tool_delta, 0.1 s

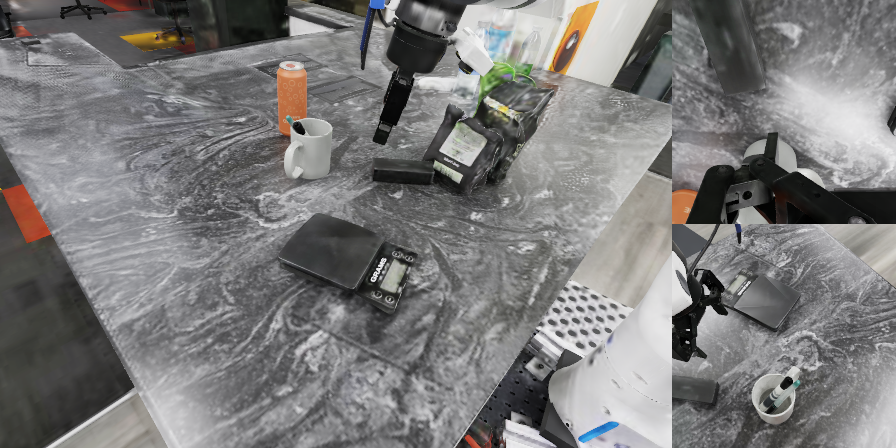R 96 280 571, -20 98 0, -22 -4 -98, 87. Camera 420, 4 65 76, 100 -6 0

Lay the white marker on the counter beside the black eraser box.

R436477501486482464485
